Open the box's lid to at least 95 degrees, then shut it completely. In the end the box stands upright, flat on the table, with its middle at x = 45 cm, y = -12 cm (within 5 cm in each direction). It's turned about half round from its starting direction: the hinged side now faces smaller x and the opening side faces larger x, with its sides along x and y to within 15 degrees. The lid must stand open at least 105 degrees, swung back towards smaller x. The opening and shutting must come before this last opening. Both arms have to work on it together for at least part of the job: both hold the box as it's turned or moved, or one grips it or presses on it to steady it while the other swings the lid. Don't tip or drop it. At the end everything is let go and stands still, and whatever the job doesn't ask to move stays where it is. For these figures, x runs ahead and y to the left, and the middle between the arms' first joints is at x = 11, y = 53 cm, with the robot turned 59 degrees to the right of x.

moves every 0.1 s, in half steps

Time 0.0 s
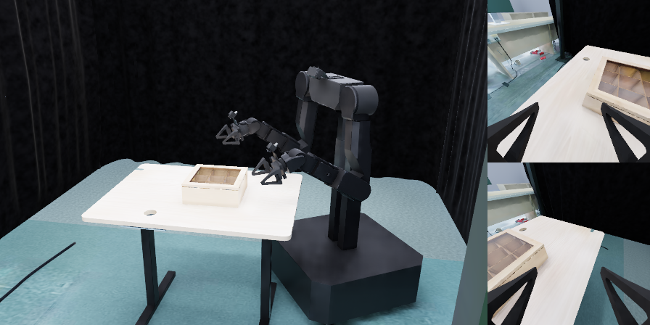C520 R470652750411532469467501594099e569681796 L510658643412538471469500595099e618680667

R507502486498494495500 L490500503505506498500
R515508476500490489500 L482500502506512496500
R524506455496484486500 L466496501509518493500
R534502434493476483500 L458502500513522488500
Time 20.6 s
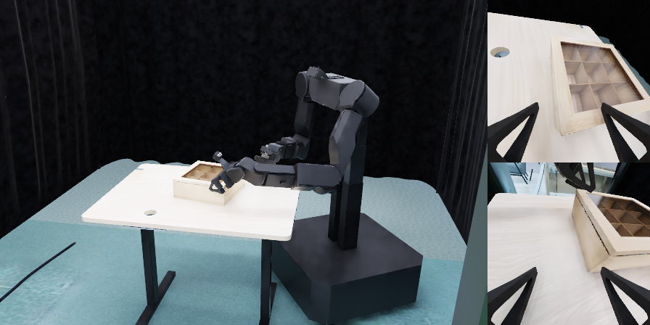C520 R511682703450546426414485549100e564677809 L471669661440556557553474581100e576650628

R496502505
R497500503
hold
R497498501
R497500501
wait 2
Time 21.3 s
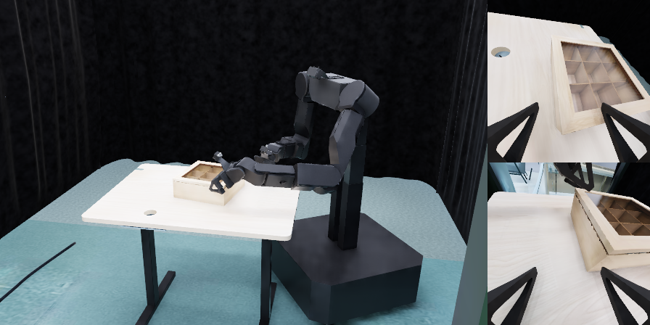C520 R511682704450546427414485549100e564677810 L471669661440557557553474581100e576650628

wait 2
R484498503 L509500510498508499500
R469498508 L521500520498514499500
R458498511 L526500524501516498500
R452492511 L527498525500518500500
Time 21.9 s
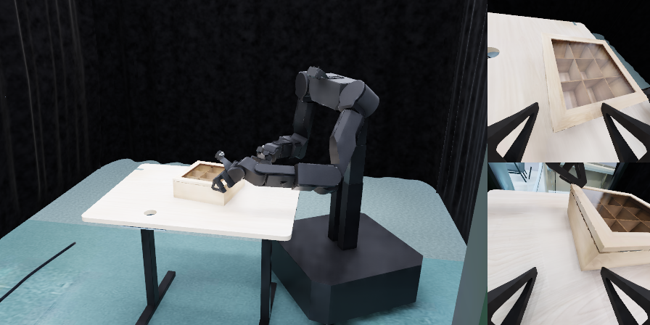C520 R506683706450547427414486549100e562676811 L475669664445556562559474576100e577650627

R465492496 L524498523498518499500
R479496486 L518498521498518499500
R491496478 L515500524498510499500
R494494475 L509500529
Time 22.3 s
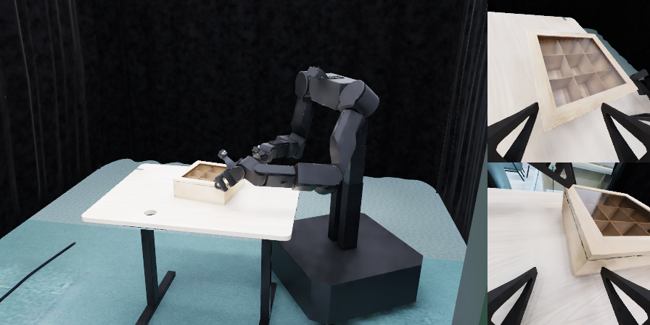C520 R502683706449547428415485550100e559675810 L478669666450557565565475572100e577649626

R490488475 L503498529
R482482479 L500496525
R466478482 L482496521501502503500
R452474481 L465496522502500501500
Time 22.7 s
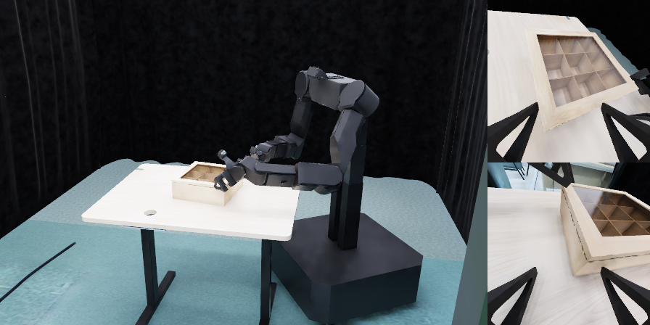C520 R499683705450549428414485549100e555675809 L476669664449559563563476574100e576648626

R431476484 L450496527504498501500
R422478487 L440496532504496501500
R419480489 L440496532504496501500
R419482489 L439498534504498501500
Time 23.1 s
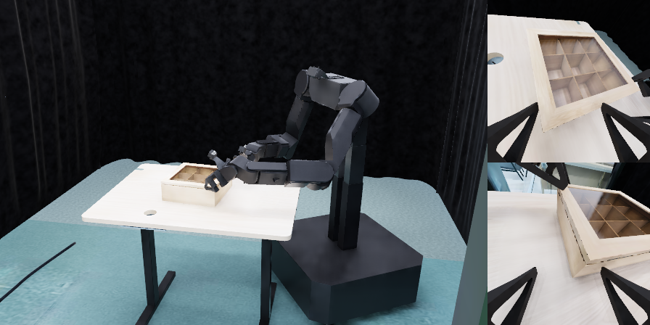C520 R486682704450548428414486549100e547672806 L466669663444559559557476578100e568645629

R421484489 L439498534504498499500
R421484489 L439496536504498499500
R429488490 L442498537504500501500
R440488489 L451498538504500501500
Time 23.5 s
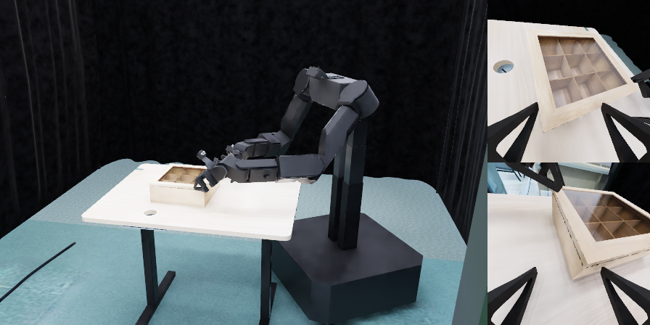C520 R472681703450547428414485549100e538669804 L455669662441559556553476581100e560641632

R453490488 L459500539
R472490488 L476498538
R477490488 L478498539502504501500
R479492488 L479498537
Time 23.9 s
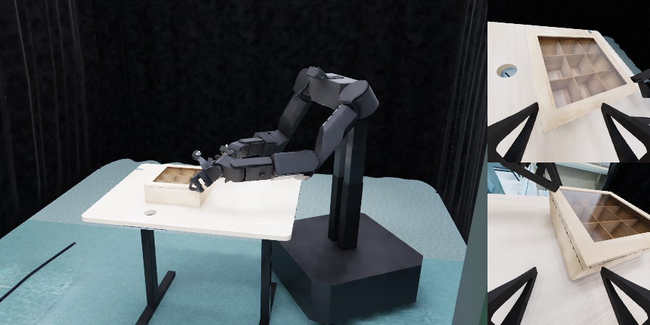C520 R466681704449547428415484550100e534667802 L451669662440558555551476582100e556638634

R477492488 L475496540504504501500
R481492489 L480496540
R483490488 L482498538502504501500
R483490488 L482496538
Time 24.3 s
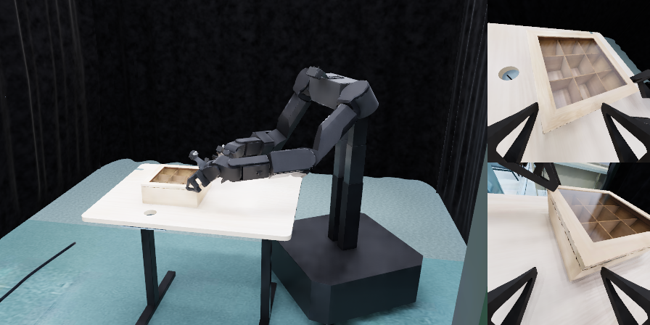C520 R462682704449547428415484550100e532666802 L448669662439558554550476583100e553635635

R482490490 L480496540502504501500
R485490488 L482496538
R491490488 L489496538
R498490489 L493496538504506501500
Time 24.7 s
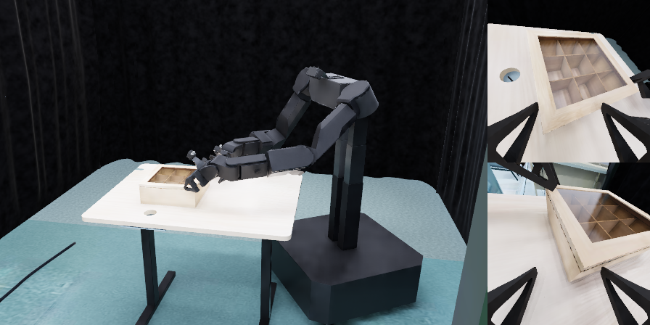C520 R460682704449547428415484550100e530665801 L446669662439559553549476583100e551634636

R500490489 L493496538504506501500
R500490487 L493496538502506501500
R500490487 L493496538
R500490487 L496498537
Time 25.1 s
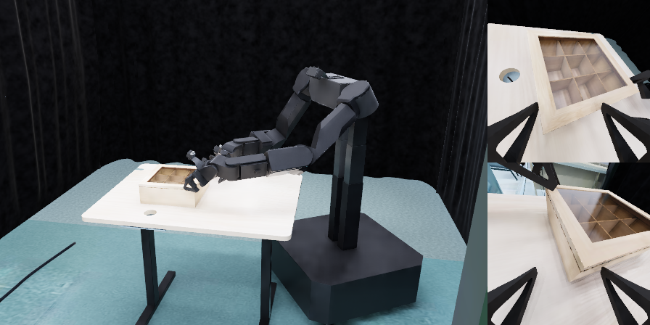C520 R460682704449547428415484550100e530665801 L446669662439559553549475583100e551634636

R500488487 L496498535502506501500
R500488487 L496498535502506501500
R500488487 L497498537502506501500
R501488485 L499498540502506501500
R501488485 L499488540501508503500
R501488485 L499474538498510506500
R503488486 L502446541495514509500
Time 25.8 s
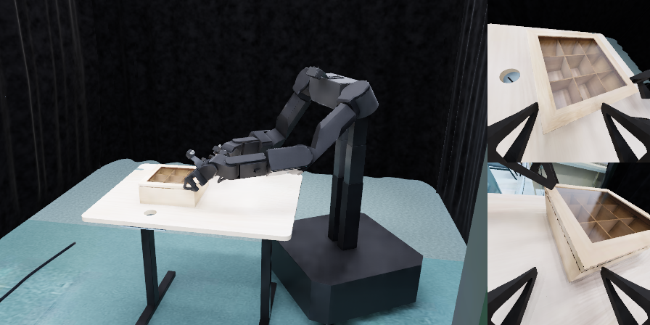C520 R459682704449548429415484551100e530665801 L446667663439560552549476584100e551634636

R503488484 L504418542492516512500
R507488481 L503430539496514511500
R507490481 L503430546495514513500
R509492480 L508426549492516510500
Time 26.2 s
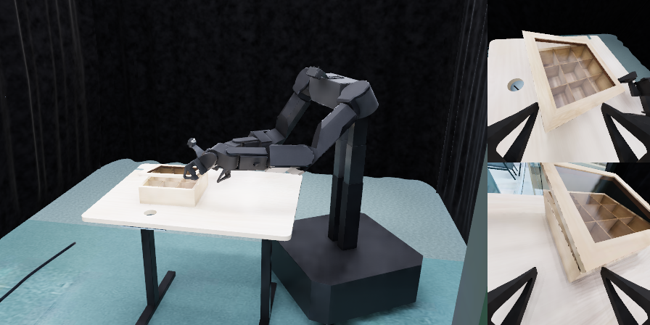C520 R458682705448548429415484551100e530664801 L446657665440561552554483583100e551633635

R511492481 L512422551492518512500
R512494479 L513420560492518512500
R514496479 L515426565492516512500
R514496479 L518434564492516512500
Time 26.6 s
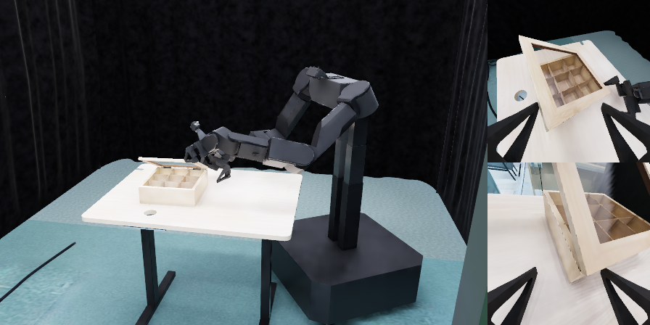C520 R458682705448547429416484551100e530664801 L448642671439561552560492580100e551631634

R515498482 L520444569492516510500
R515500482 L521448573491516507500
R516502484 L520454571492516506500
R516504484 L521458579492516506500
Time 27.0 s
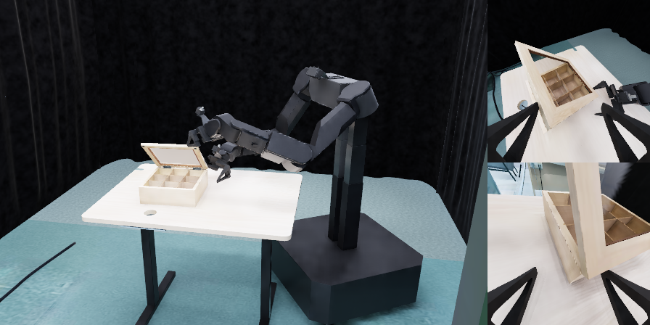C520 R458682705448547429416484551100e530664801 L450632678440560552565499576100e550630635

R517506487 L522466582490516505500
R517506489 L523474578490516505500
R518506491 L523482580488514504500
R519506494 L523492580487514502500
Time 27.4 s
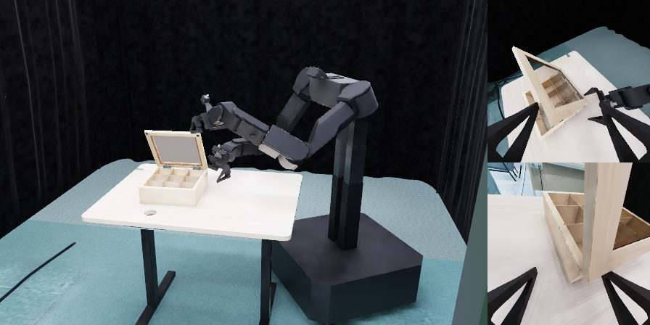C520 R458682705448547428416484551100e530665801 L453622692440560553570508570100e546628638

R519504494 L524496576489514502500
R525504496 L522504576489514502500
R530504498 L523510574487512502500
R532504499 L520516564488510498500
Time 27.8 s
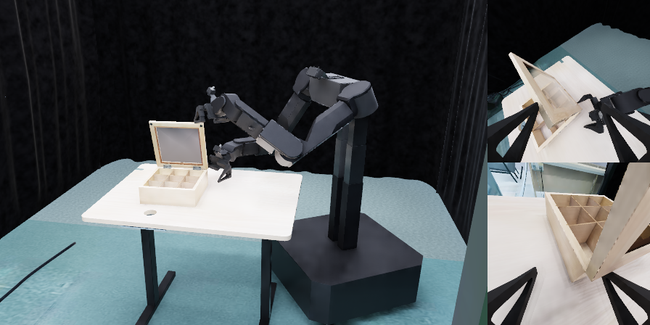C520 R460681705448546428415485551100e531665802 L457617706441560554576517563100e542627644

R532504499 L520522569488510498500
R532506505 L519528566485510499500e487494519
R530506506 L519530562487510500500e488492515
R528508510 L518538557487508500500
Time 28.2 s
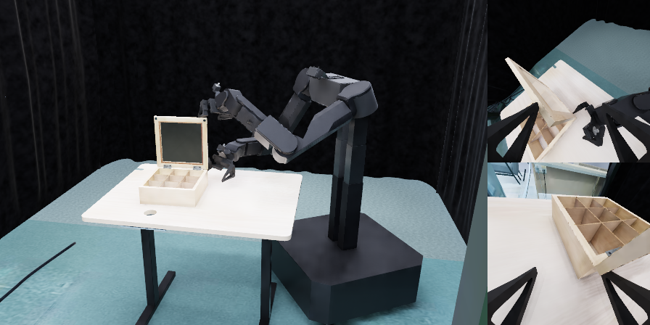C520 R464681704449545426414485550100e533666803 L460617720443562554580525555100e538625649

R525508513 L516542557487508500500
R521508512 L514540550490508499500
R518510510 L511540534492504497500
R516508510 L507536517495502496500e500498500
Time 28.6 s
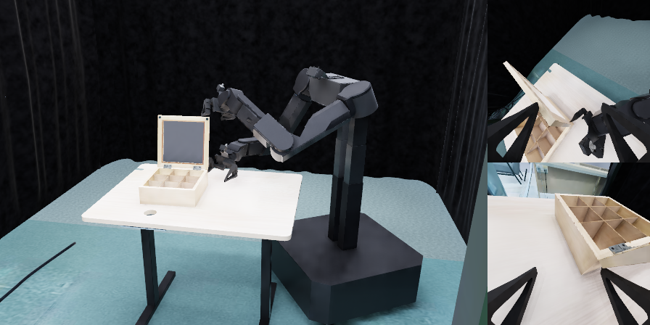C520 R466681705450545426414485549100e535667804 L463620732445563554582529549100e536625654

R516508510 L497510516499500504495e497488497
R511508510 L487490508499496510495
R509510510 L484484497499494508500
R508508507 L481486500502494513500
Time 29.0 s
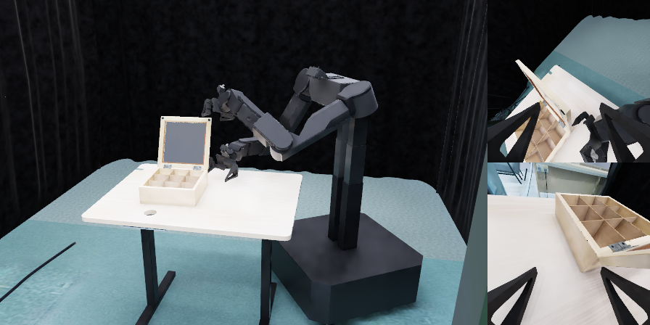C520 R467681706450545426414485549100e535667805 L462621735443562553581532549095e535624655

R510508508 L475486506504494518500
R510508508 L481492512504498514500
R510508508 L487498506501498509500e497490497
R506508506 L487504500502496507493e499490491
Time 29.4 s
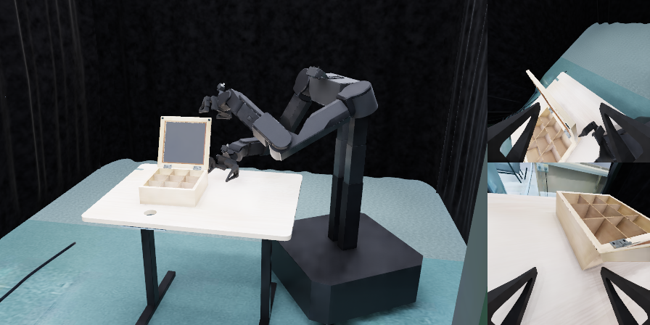C520 R468682707450546426414485549100e536667806 L458618738435554554576540551095e534624656

R502502505 L482506491500496511493
R501500504 L481504489500494511500
R501500504 L481508489501494509500
R501502504 L481510489501494509500
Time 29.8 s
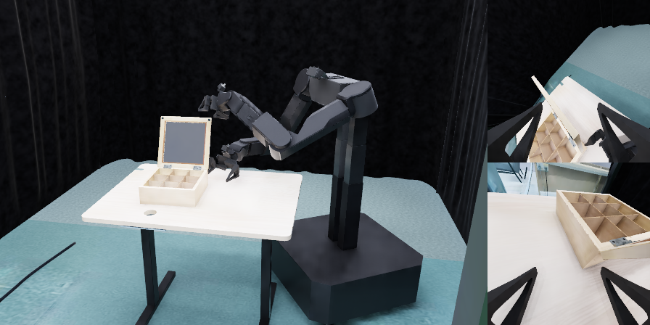C520 R468682707450546427414484549100e536667806 L456617740429546554571547552087e534623657

R499500504 L482516485501494504500
L489518483
L491516482e504496489
L493514483e502496488
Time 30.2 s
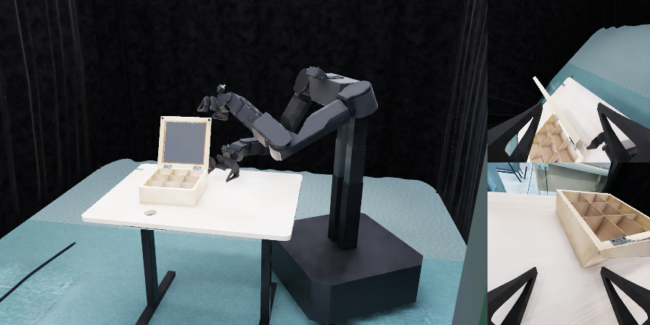C520 R468682708450546427414484549100e536667807 L455618741428545554570548553087e534623657

L493510485
L491502482
L493504483
L495504485
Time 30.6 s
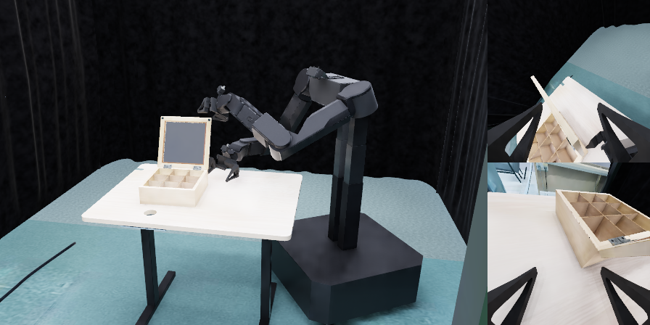C520 R468682708450546427414485549100e536667807 L455619740428545553570548553087e534623657

L495502490
L498500495
hold
hold
R499500502 L496520494
